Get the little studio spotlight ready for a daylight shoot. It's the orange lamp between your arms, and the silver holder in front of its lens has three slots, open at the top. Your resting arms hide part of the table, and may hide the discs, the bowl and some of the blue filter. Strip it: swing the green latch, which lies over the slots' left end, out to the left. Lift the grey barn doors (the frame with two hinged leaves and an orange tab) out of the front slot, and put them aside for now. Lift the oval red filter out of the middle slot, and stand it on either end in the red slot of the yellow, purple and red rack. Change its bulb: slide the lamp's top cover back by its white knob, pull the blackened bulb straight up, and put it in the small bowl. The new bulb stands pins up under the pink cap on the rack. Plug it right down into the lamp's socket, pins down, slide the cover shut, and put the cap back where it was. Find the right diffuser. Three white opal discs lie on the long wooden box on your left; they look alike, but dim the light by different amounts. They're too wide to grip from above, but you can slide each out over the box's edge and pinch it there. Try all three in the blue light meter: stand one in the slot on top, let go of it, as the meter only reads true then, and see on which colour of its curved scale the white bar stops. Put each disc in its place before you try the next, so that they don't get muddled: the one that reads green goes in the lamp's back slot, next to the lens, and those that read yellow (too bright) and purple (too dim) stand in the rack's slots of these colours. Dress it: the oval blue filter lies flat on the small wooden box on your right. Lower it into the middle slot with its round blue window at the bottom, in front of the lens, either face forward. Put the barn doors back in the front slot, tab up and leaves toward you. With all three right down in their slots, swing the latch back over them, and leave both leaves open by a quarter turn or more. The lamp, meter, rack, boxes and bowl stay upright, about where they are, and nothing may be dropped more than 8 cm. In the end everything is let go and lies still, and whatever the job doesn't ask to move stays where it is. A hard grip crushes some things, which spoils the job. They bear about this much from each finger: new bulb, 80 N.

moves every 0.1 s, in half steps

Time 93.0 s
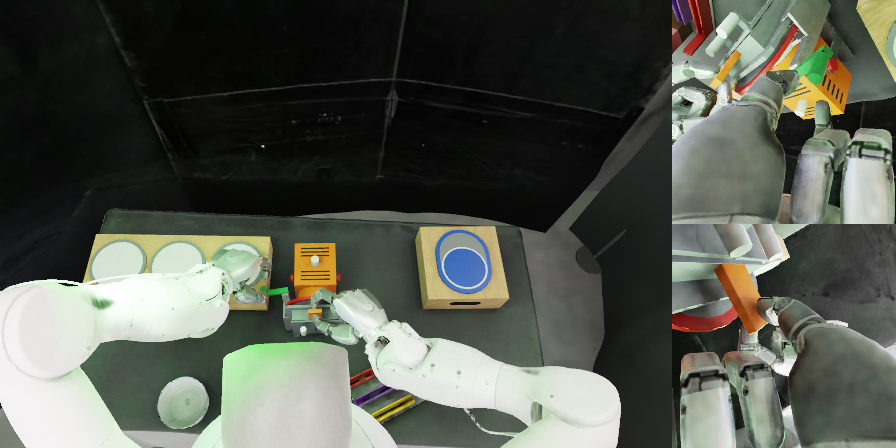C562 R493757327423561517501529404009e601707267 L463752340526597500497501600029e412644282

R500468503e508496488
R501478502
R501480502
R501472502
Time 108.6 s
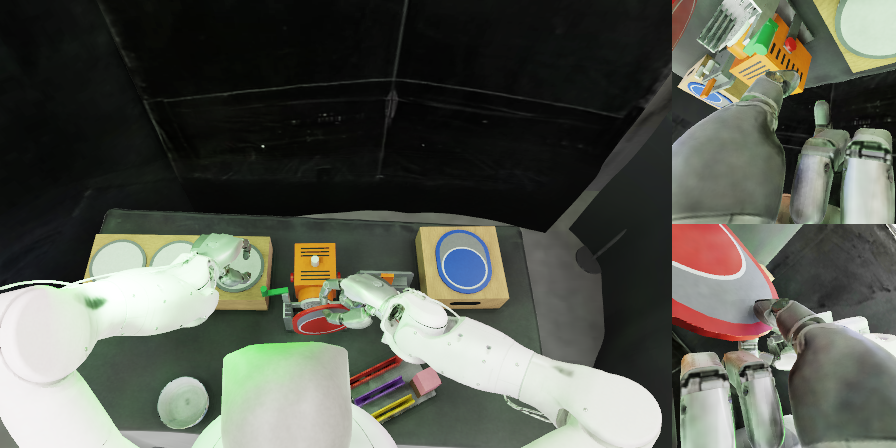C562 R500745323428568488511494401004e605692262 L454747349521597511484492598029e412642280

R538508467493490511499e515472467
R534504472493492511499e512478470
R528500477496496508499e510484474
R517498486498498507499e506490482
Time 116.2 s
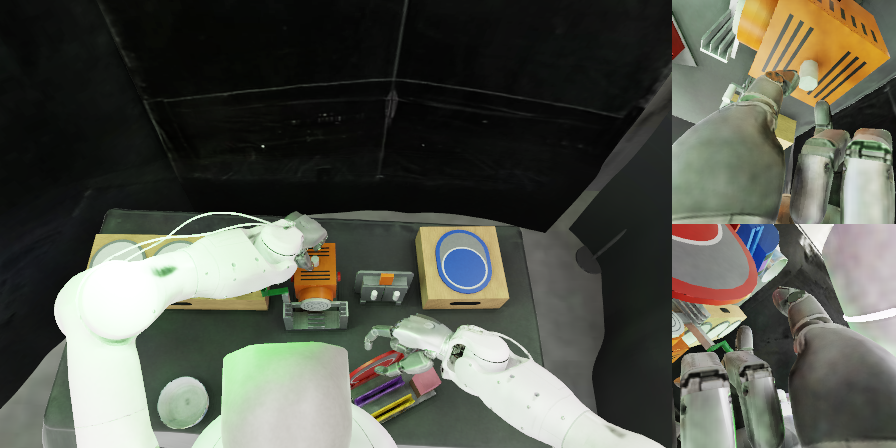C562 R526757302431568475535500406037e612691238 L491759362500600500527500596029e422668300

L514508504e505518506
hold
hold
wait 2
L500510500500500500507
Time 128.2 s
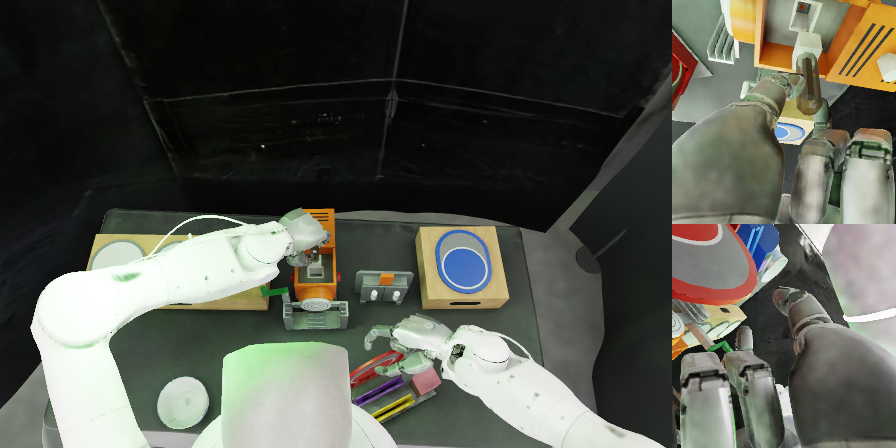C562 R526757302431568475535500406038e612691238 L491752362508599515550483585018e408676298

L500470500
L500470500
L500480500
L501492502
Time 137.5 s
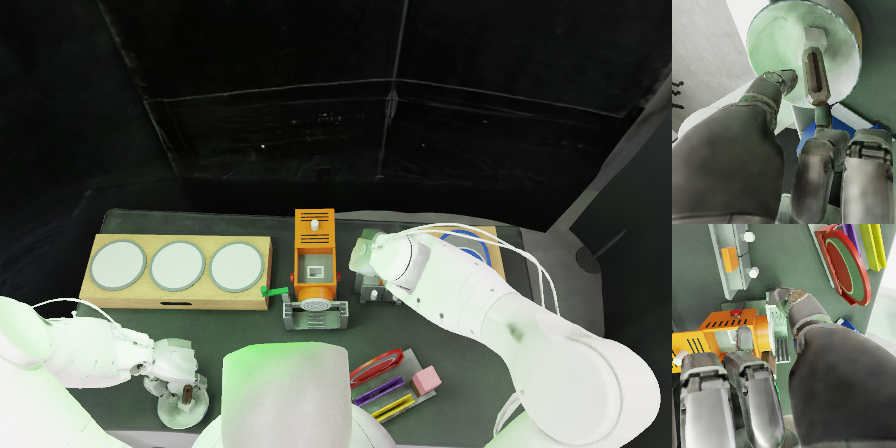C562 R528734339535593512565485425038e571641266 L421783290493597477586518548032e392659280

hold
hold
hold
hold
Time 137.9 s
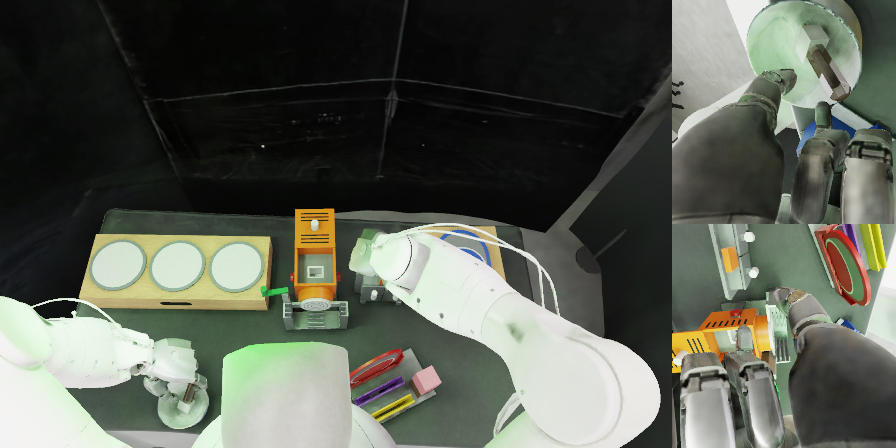C562 R528734339535593512565485425038e571641266 L421783290493597477586518548033e392658280

L500488500
L500476500
L501472502
L500472500
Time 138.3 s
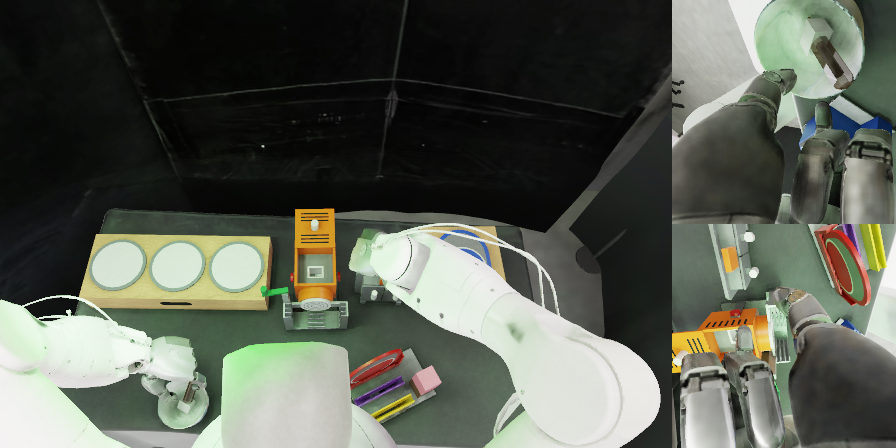C562 R528734339535593512565485425038e571641266 L421779290493597477586518548033e392655278

L500482500
L498494501
L500498500
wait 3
R504506499e503502500
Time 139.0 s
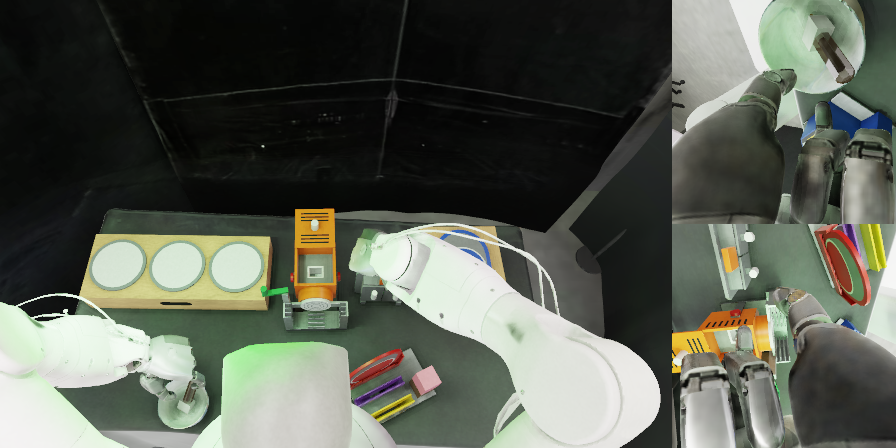C562 R528734339535593512565485425038e572641266 L421777290493597477586518548033e393653277

R518524493497502505500e508504501
R537546485493504511500e514508501
R551566474491506515500e520512502
R559578462490508519500e524516501
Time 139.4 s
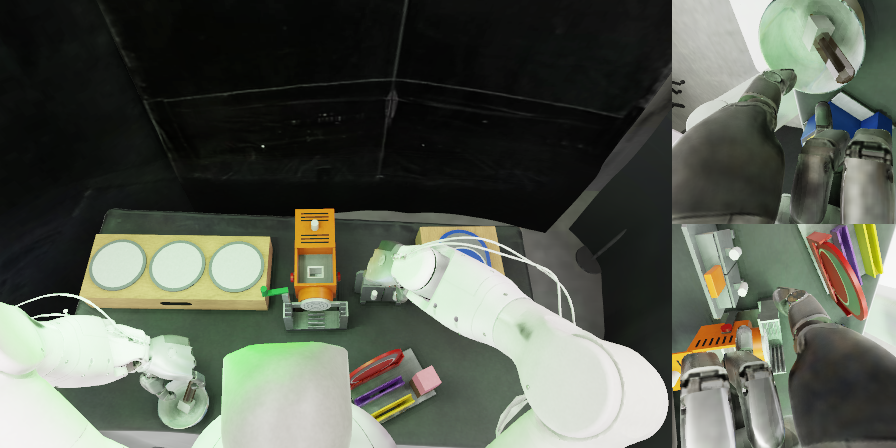C562 R537745335527596506563487424038e575643266 L421777290493597477586518548033e393653277

R565584447489510522500e528520500
R567586433489512524500e530522499
R562584421489516527500e530522499
R557576412489518527500e532524498
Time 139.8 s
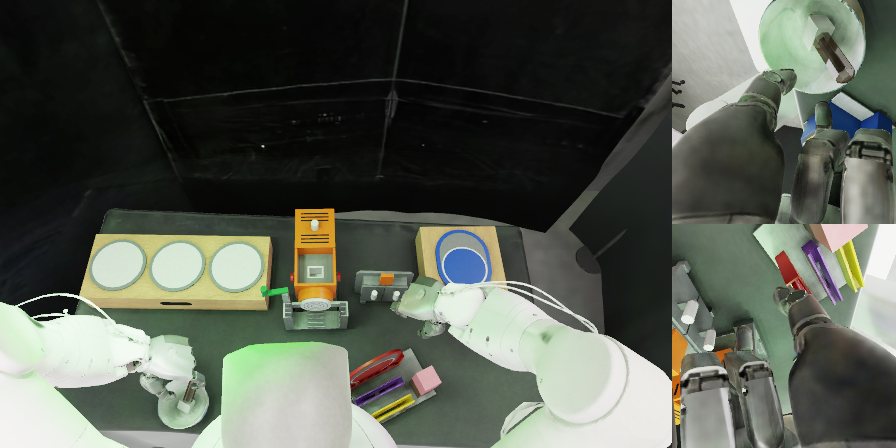C562 R551763320509600496557492419038e581647266 L421777290493597477586518548033e393653277

R549562408491518528500e529522494
R539550412493520526500e526520494
R533538419493520523500e523520494
R524526431495516519500e519516495
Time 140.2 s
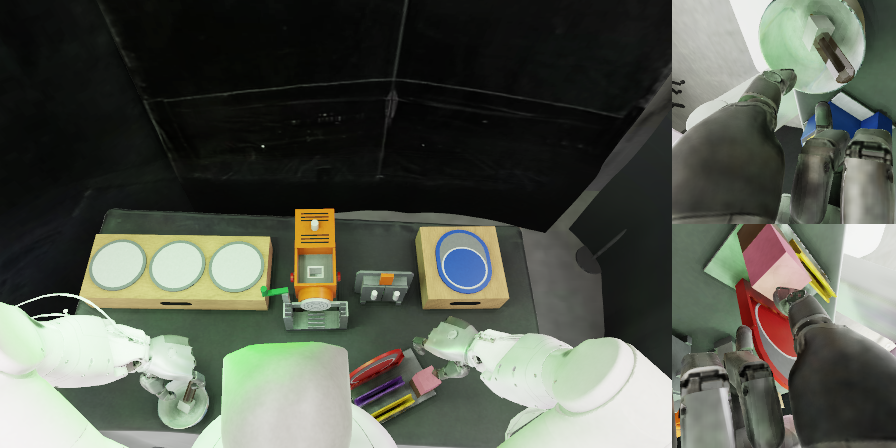C562 R558772304491599492548497412038e586651265 L421777290493597477586518548033e393653277

R514516447497512513500e515512496
R508510468498508507500e507506497
R504504489e504504499
hold
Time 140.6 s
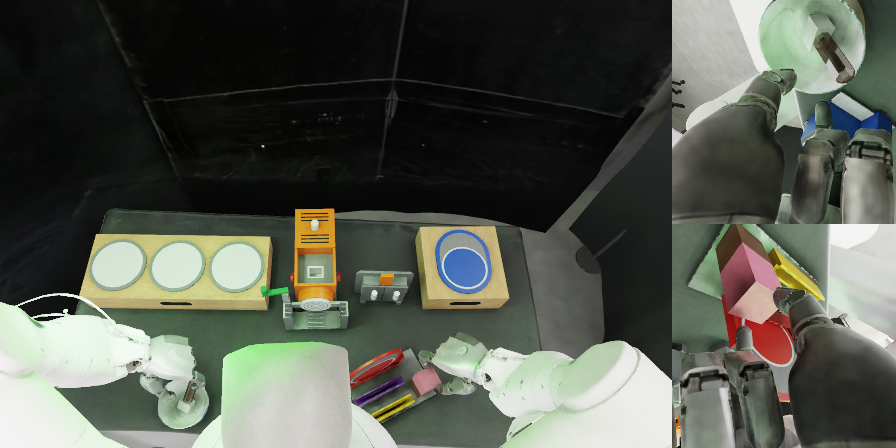C562 R560775296484598491542499409038e588653265 L421777290493597477586518548033e393653277

hold
hold
hold
R500512500500502500524
R498524501500502500524
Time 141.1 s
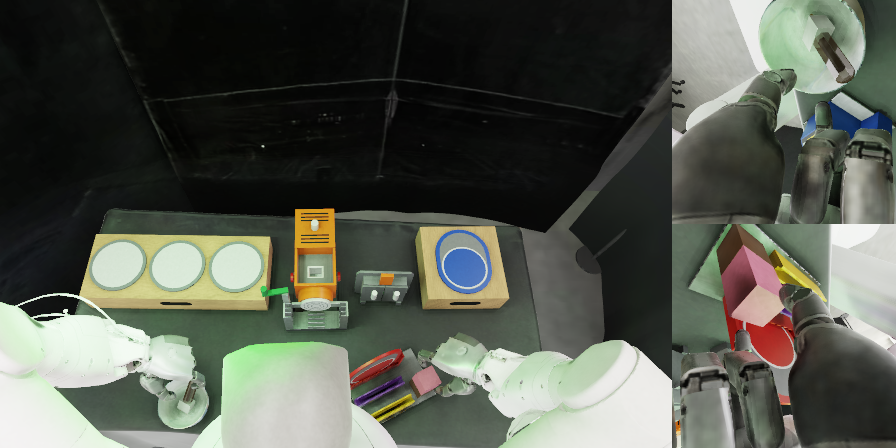C562 R560776296484598491542498409054e589654265 L421777290493597477586518548033e393653277

R497526500501500502513
R497526500e531530490
R497526500e536532484
R496526501
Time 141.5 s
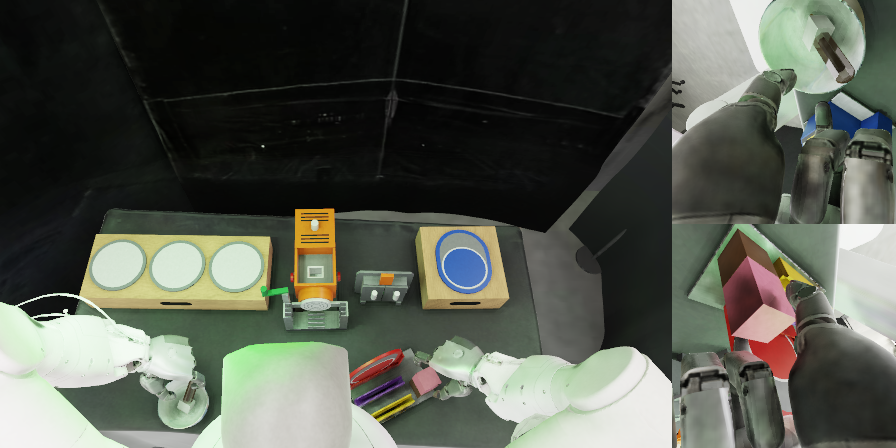C562 R560782297484598492542499409061e593660265 L421777290493597477586518548033e393653277

R497516500500500500460
R500504500499500498460
R501500502500500500463
R500500500500500500464e507502492
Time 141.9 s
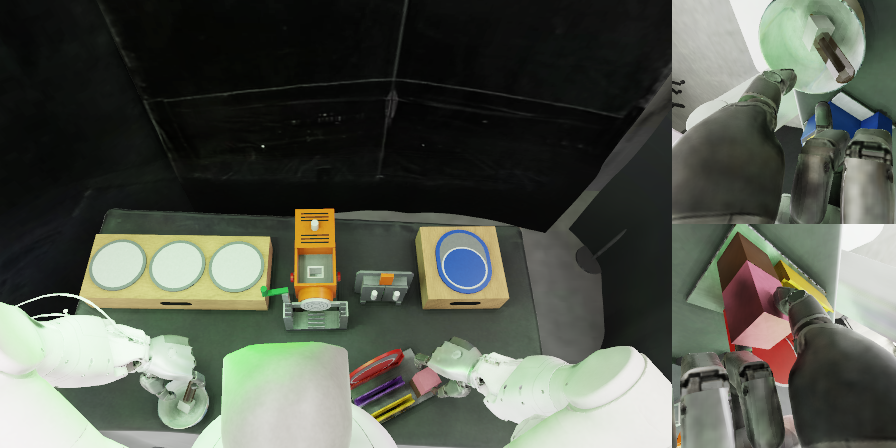C562 R559783296484598491542499409039e594661265 L421777290493597477586518548033e393653277

R500500500500500500464
R501488502
R500476500
R500472500
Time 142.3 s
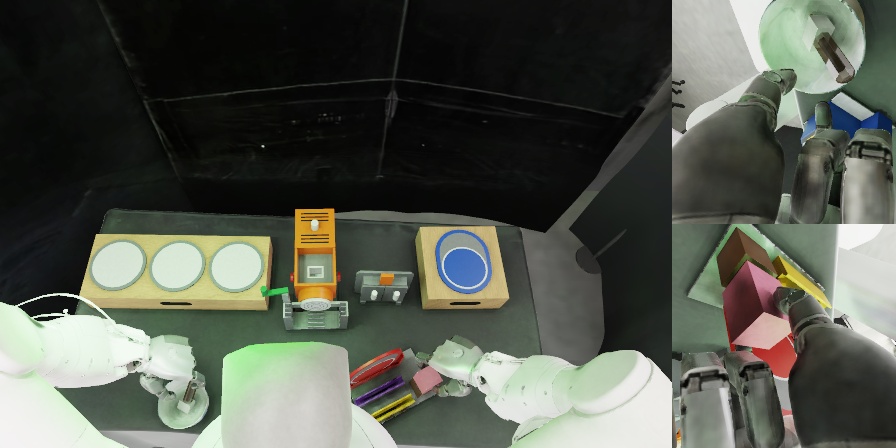C562 R560780297484598491542499409039e594659263 L421777290493597477586518548033e393653277

R500472500
R500472500
R500480500
R499480498
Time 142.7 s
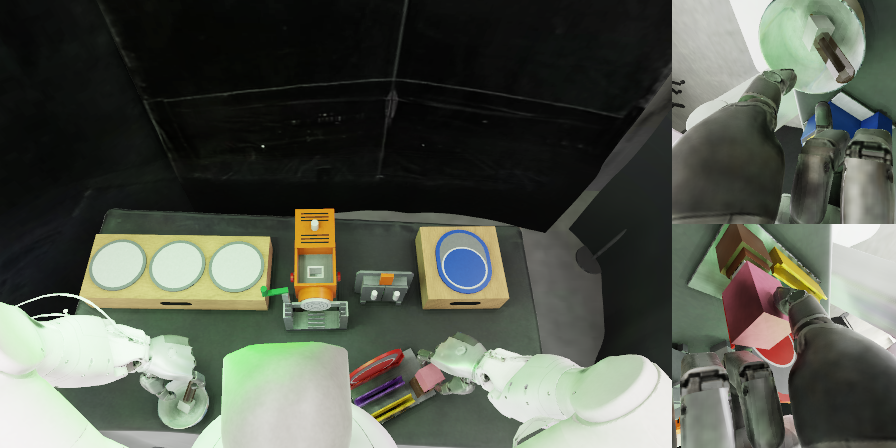C562 R560775297484598492542499409039e592654261 L421777290493597477586518548033e393653277

R499474498
R500472500
R500472500e474470500
R499472498e467468504
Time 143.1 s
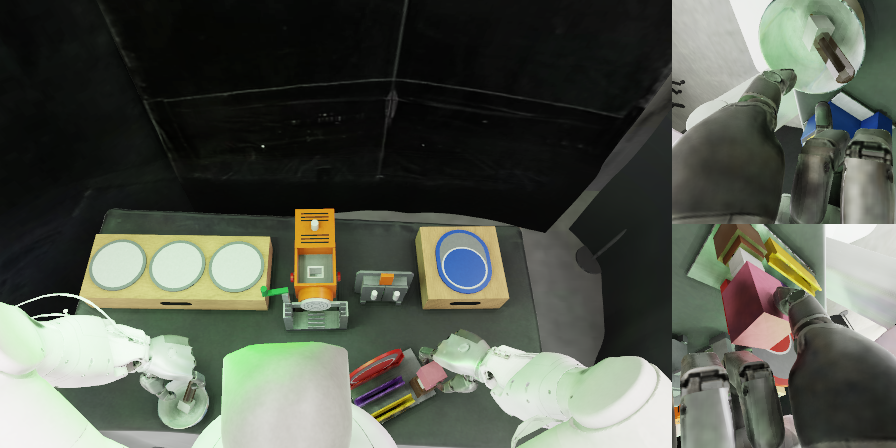C562 R560769297484598491541499409039e588649259 L421777290493597477586518548033e393653277

R499480498
R500492500
R499498498
hold
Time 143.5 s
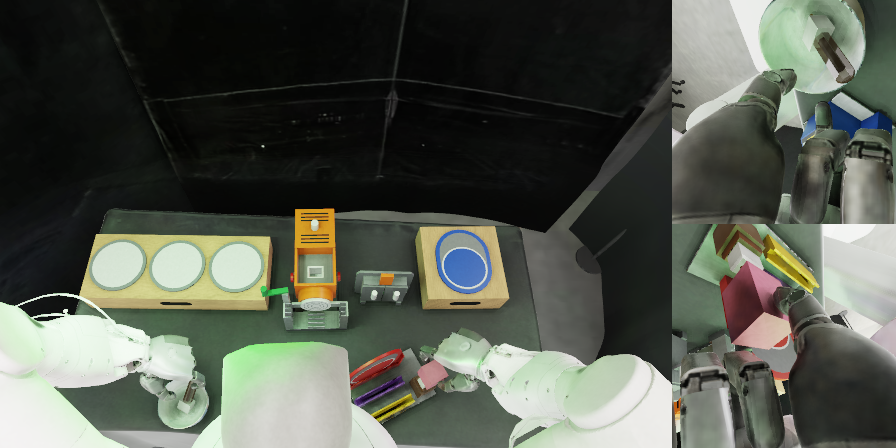C562 R560767297484598492542499409039e586647259 L421777290493597477586518548033e393653277

hold
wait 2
R511502517504490492490e497502505
R534502552508472478490e490502519
R539502561511470476490e489504522
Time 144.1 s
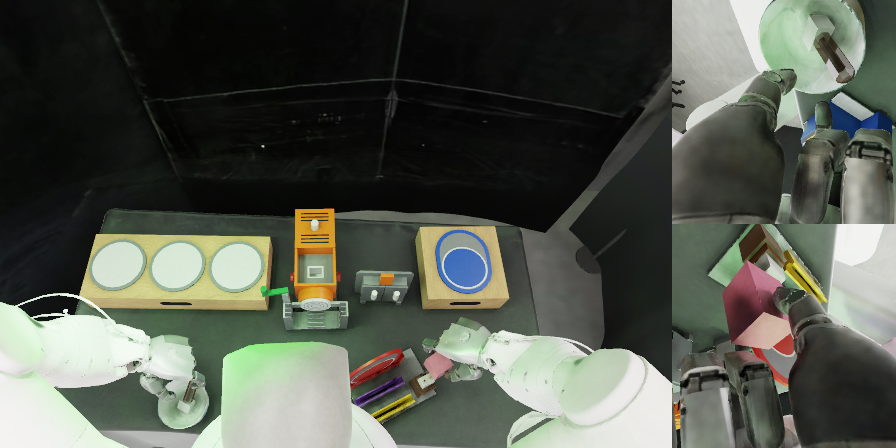C562 R564767303495600494552498415039e585647261 L421777290493597477586518548033e393653277

R518500529506486488490e495502509
R504500505
hold
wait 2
R499510506500500503490e509512505
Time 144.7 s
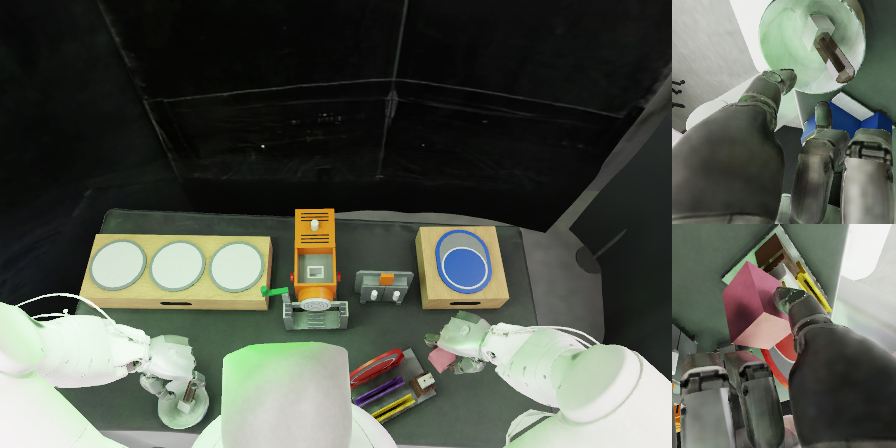C562 R565768306498600495555497417039e586649262 L421777290493597477586518548033e393653277

R500538518498502510490e533546515
R504568527495508517490e559584519
R519588526495516519490e572608509
R537594517494522518490e567614494
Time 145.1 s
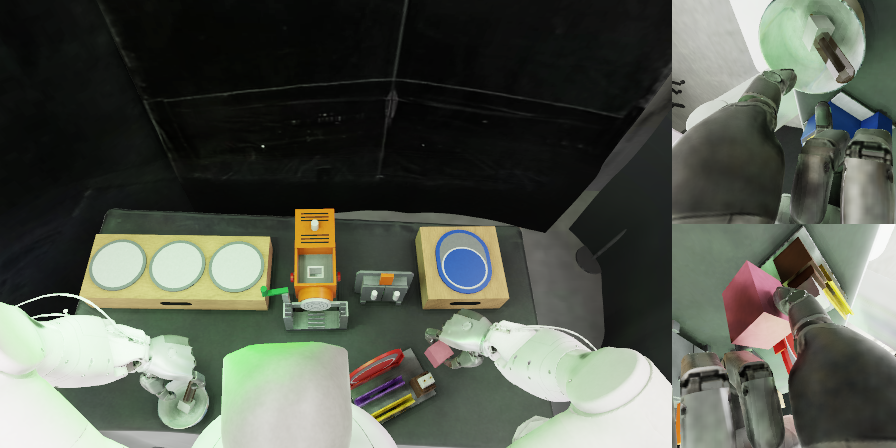C562 R568782311486599494549501413039e596664264 L421777290493597477586518548033e393653277

R548582505493524513490e555598481
R539554497495518507490e532562482
R516522497498508501490e511524491
R502504499
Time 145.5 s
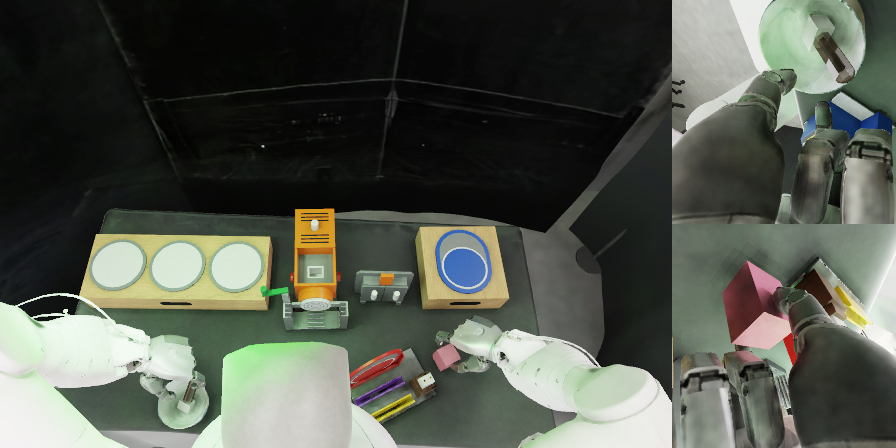C562 R574792311481598493540501408039e602676262 L421777290493597477586518548033e393653277

hold
hold
hold
R501504502
R503508500
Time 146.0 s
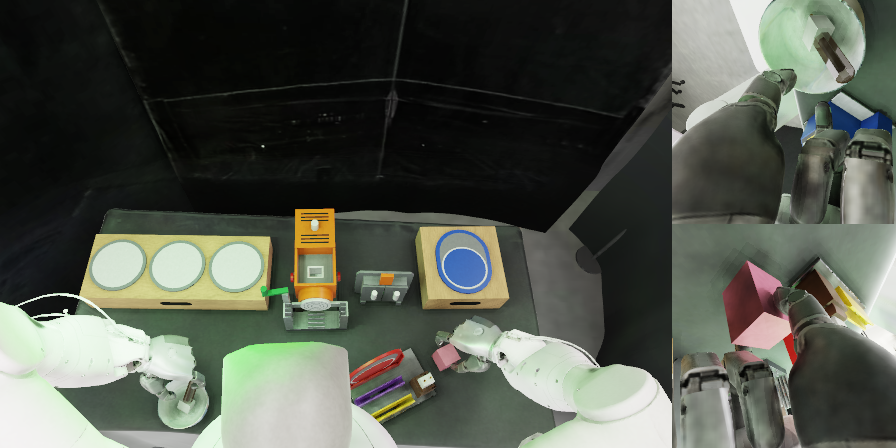C562 R574792311481598493540501408039e602677262 L421777290493597477586518548034e393653277

R502508499
R500508500
R500508503
R500506500500500497490
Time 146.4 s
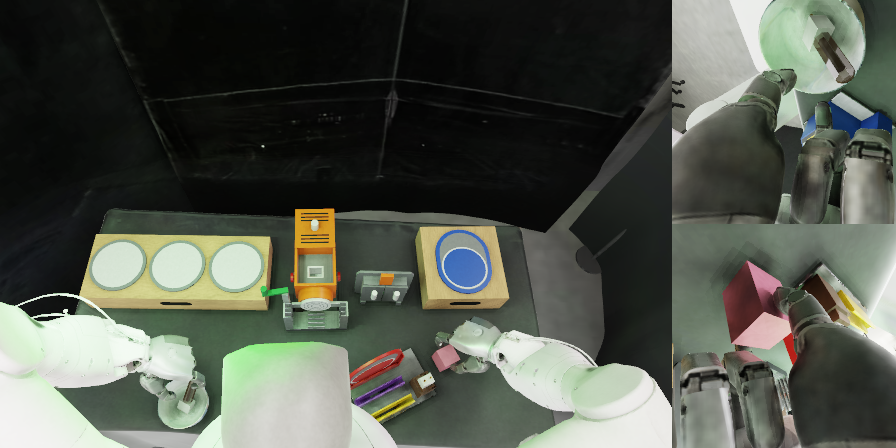C562 R575794311482598493540500408039e602678263 L421777290493597477586518548034e393653277

R500506500
R500506500
R501508502500502500490
R501504502
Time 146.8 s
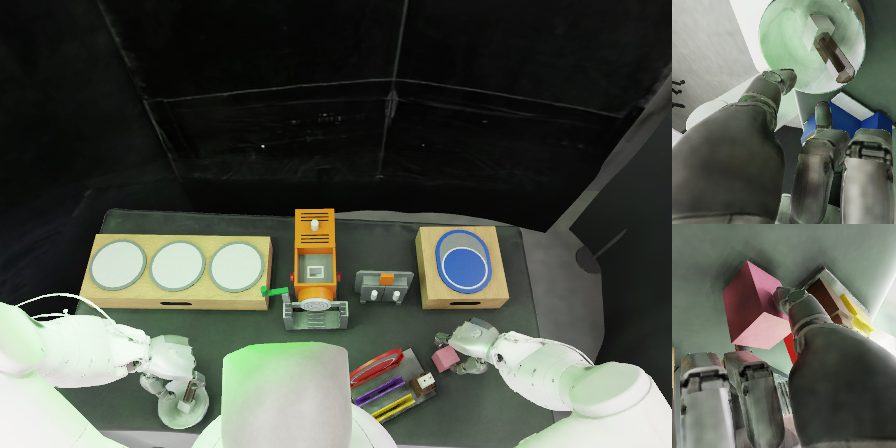C562 R575795311483598493539500408039e602679264 L421777290493597477586518548034e393653277

R500504500
R500506500
R500508500
R498504501
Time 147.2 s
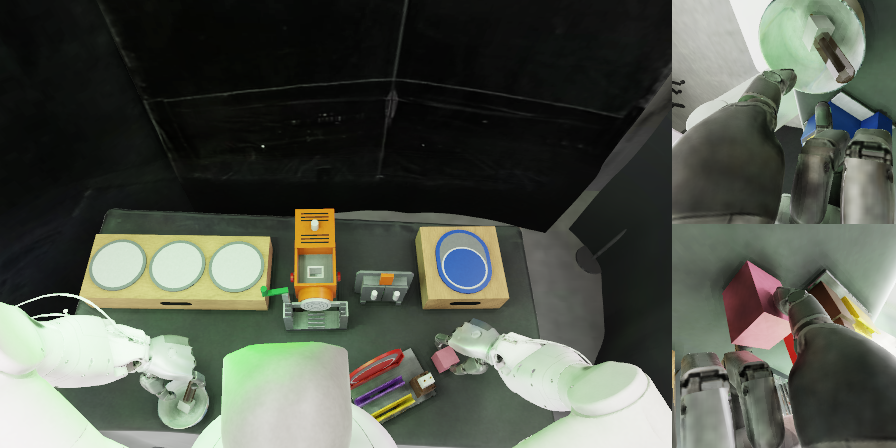C562 R575796311482598493539500408039e602680264 L421777290493597477586518548034e393653277

hold
hold
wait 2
R500500500500500500523
R500500500500500500523
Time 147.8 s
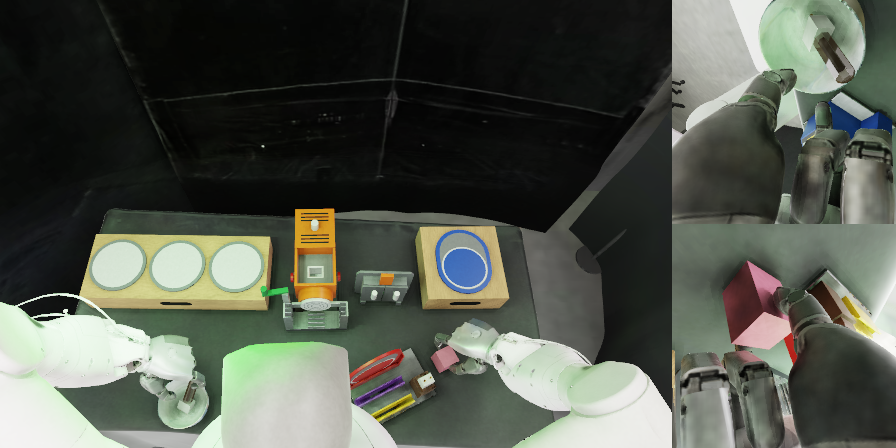C562 R575796311482598493539500408039e602680264 L421777290493597477586518548034e393653277

R500500500500500500519
hold
hold
hold
hold
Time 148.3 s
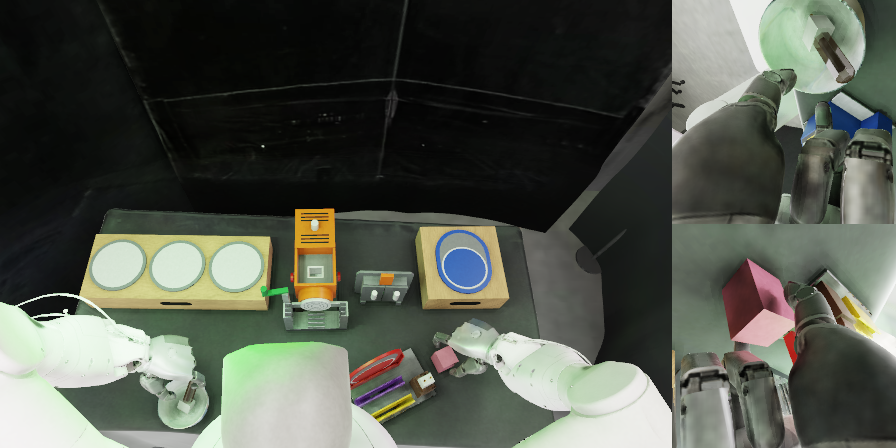C562 R575796311482598493539500408057e602679264 L421777290493597477586518548034e393653277

R500488500500500500489
R500476500500500500489
R501472502500500500495
R501472502
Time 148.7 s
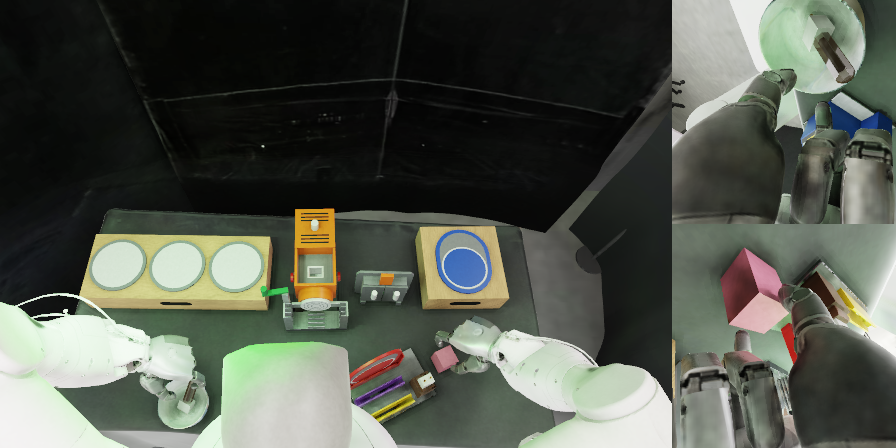C562 R575792311483598493539500408048e602676262 L421777290493597477586518548034e393653277

R500476500
R500488500
hold
hold
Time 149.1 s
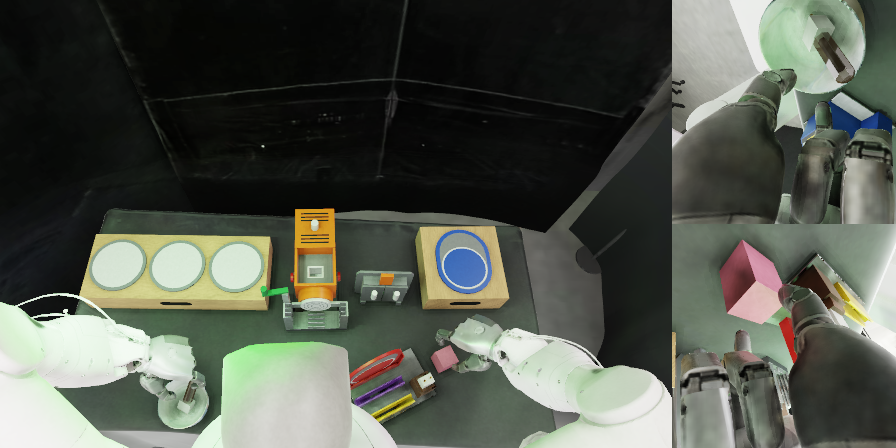C562 R575790311482598493539500408048e602674260 L421777290493597477586518548034e393653277

hold
R495494491e501494494
R481480474497500503500e504482479
R463466458495498504500e507472461
R446456449495498507500e510470448
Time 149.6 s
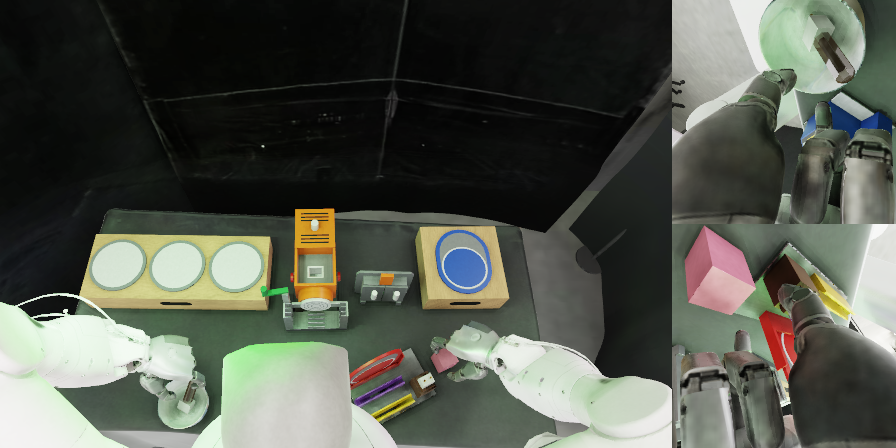C562 R569785304480598490540498408048e603670255 L421777290493597477586518548034e393653277

R437454448496498508500e511474444
R442460454498496507500e508480450
R462472472e505490468
R484488490e503496487
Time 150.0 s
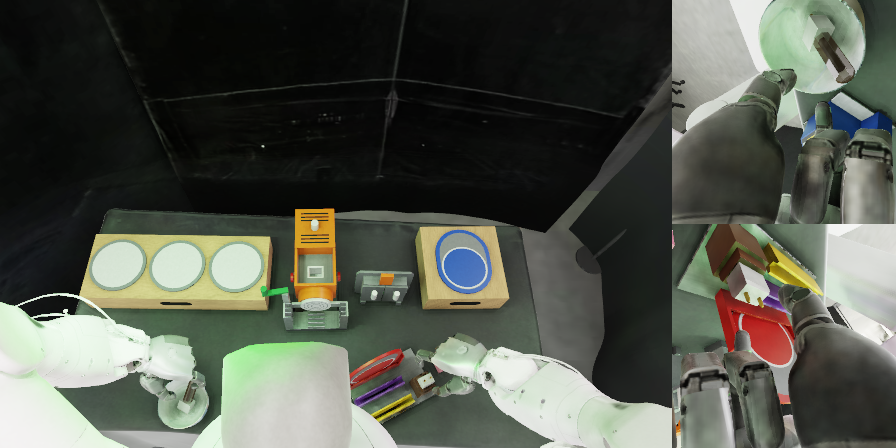C562 R559778296477596488541498409048e605666247 L421777290493597477586518548034e393653277

hold
hold
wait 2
R500512500
R498524501
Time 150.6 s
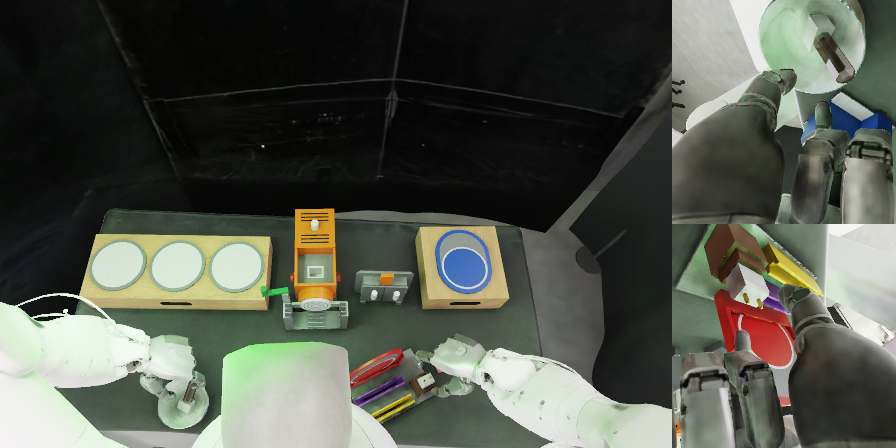C562 R558779296477597488541499409048e605667247 L421777290493597477586518548034e393653277

R498520501e491502533
R500520500e486498543
R500526500500498500500
R500518500
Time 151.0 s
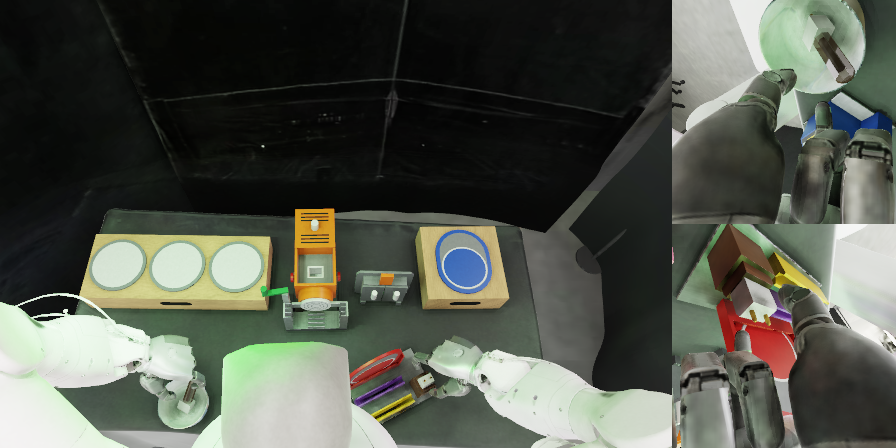C562 R558784296477596488542499409048e604670253 L421777290493597477586518548034e393653277

R500518500
R498524501e498516523
R497520500e495510522
R500508500500500500460
